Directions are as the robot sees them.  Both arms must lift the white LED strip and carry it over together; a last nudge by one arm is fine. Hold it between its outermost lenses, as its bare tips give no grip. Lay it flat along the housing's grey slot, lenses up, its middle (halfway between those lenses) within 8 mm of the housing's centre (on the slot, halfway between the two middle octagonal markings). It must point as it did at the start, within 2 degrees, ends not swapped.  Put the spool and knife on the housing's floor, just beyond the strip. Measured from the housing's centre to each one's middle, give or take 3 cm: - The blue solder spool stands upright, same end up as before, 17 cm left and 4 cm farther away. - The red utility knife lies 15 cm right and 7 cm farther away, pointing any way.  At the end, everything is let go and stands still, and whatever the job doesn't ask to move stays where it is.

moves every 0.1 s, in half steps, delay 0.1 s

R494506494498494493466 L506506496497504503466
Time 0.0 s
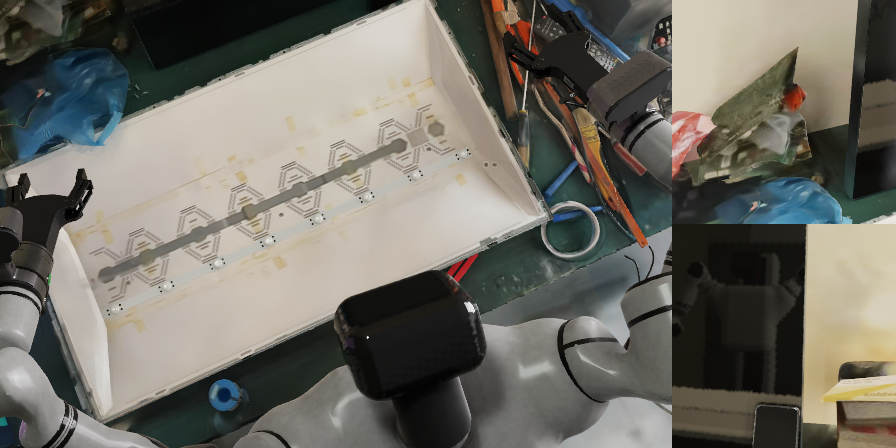C576 R560754383447528580583498556066e591744267 L404753327493557582600499510066e440742235

R486510486496488488466 L510510491492510504466
R480512480495484483478 L513514488489514507479
R478514477495482479495e550480503 L511514487488514509495
R475520474494480475500e558476510 L518518485487518508500e468484484
R480522472496478471500 L519522482482522508500e462482486
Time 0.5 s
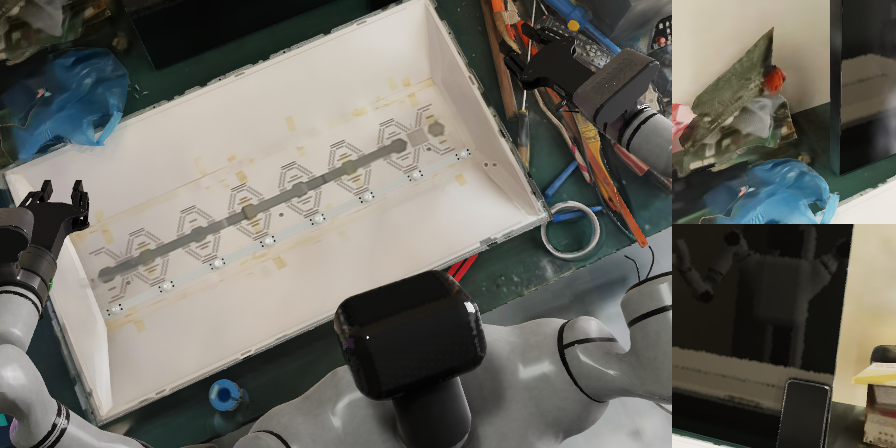C576 R554758378441540570573489567033e598741270 L409757325499564577600505497032e436740234

R477522470493476472500 L517524476481522510500
R470522470491474471500 L521522478481524512500
R470522470494474470500 L523522478481524510500
R472520471494474470500 L520522480483524511500
R472520471493474472500 L520524480483524511500
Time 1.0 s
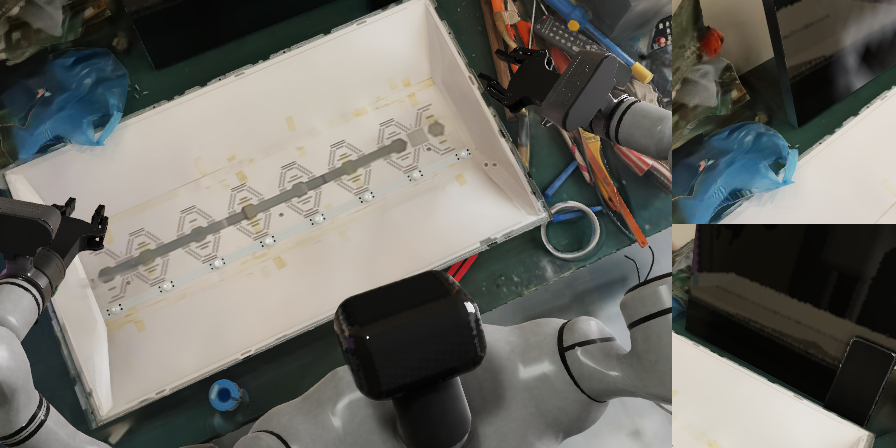C576 R547765370440560553553479583033e606736278 L414763318507577564596512474032e429736234

R472520471493474472500 L520522480481522510500
R472522471493474472500 L520522480481522510500
R472520471495474473500 L520522480481524512500
R472518471495476473500 L518524479481524512500
R472518471493476472500 L518522479483524511500
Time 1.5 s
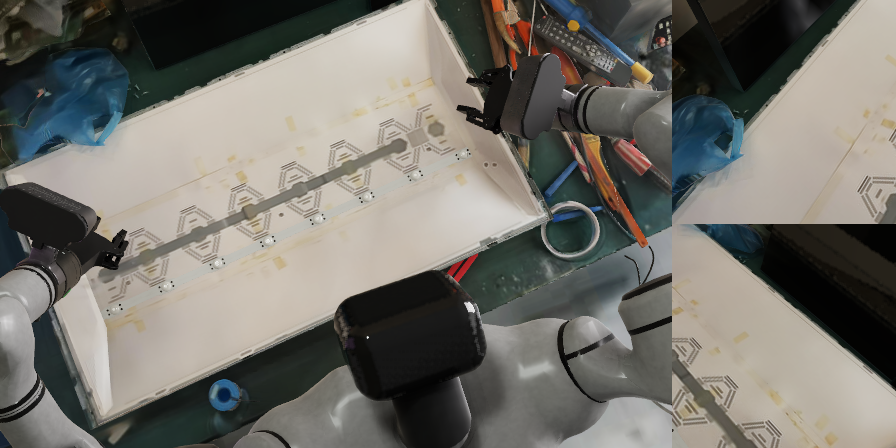C576 R539771361447577535527476593033e608731293 L420770313512587548586515452032e424732236

R472518473494474470500 L518522479483522511500
R473520473494474470500 L520522480481522510500
R473518475495474473500 L520522480481522510500e477478511
R471518475494474475500 L518522479483524513500e475476510
R472518473492474474500 L516520480483524513500
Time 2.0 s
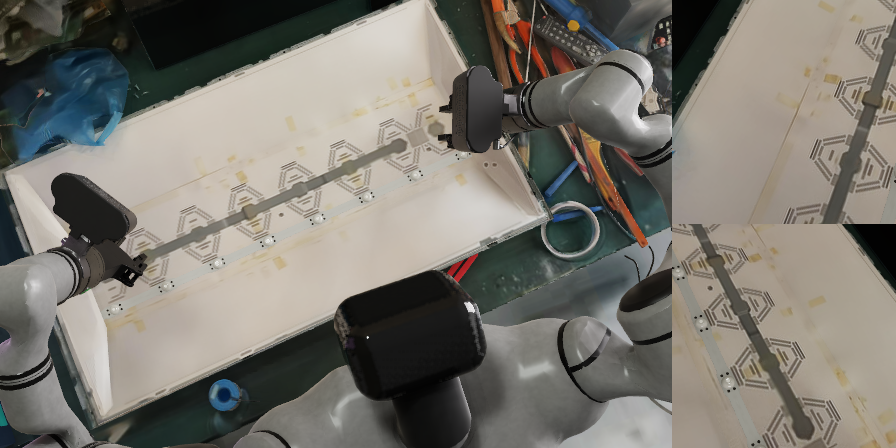C576 R532777353462591519498479598033e600725310 L426776307511595530573513433032e420728241

R472520473493476472500 L518522481481522510500
R471522475495476473500 L517526483481522510500
R473524475492474474500 L514528484483524511500e488482521
R479528482494476476500 L512530490484522509500e488480521
R483528488495480479500 L505528493487518508500
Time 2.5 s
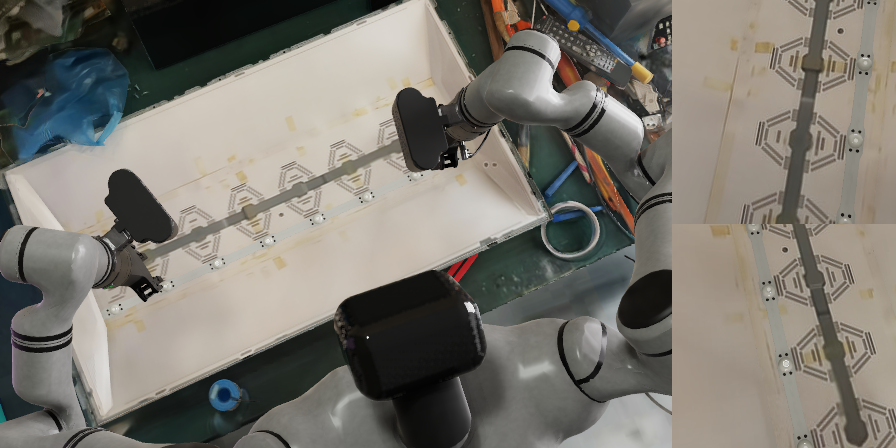C576 R527783347481598507475488596033e587721321 L430783302507599513557507418032e418725245

R489524490495484483500 L503522497491514507500
R490518492496488488500 L505520498492510505500
R494516494497490490500 L504518499494510504500
R495514496497490490500 L504514501494508504500e494488511
R495514496498492493500 L503512499495506502500e492486510
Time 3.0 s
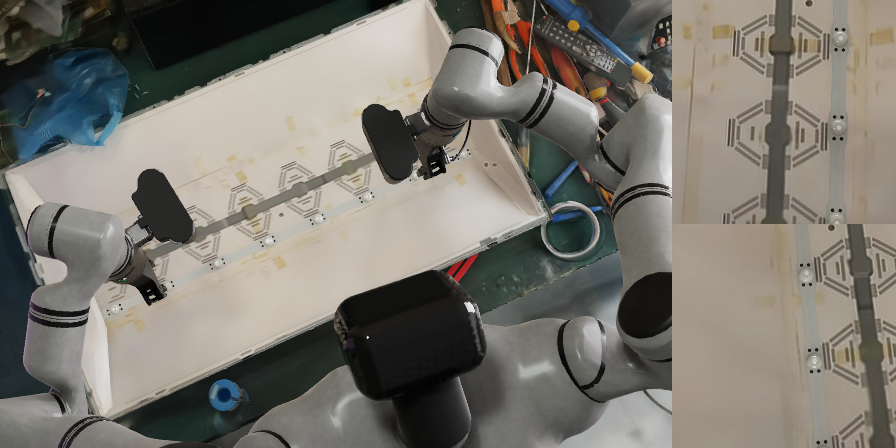C576 R525789345494600502463496593033e577719325 L431789301503600504548502412032e418724250

R495512496498494493500 L499510502497506503500
R495512496498494493500 L501512498495506502500
R495510496498494493500 L502510501497506503500
R497506497 L502506501
hold
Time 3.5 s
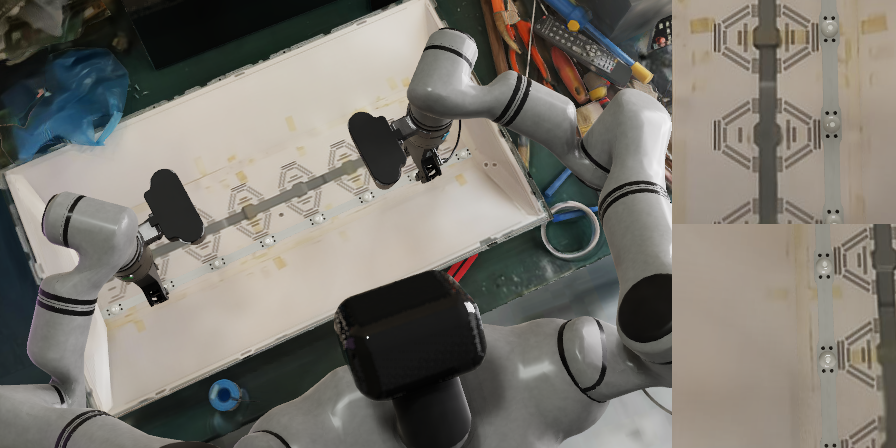C576 R524791344500600500458500591033e572718325 L431792300500600500543500410032e418723252

hold
hold
R501520498 L504520499
R502538494 L505538498
R505530493 L504528495
R502524494499498502500 L501522498
